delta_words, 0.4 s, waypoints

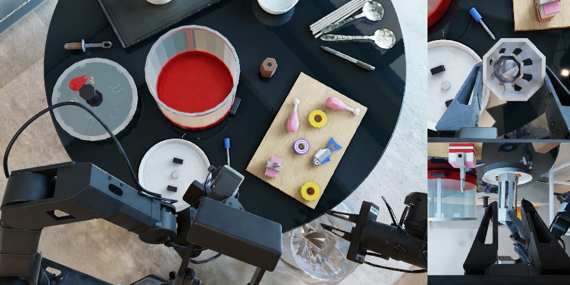R 238 818 -32, -70 66 26, -34 1 -94, 22. L 23 818 37, 35 79 50, 82 0 -57, 50. Camera 960, 0 99 16, 100 0 0

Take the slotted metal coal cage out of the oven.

R right 0 tipaway 0 open 1 L right 14 down 23 away 2 tipaway 1 ccw 1 close 26
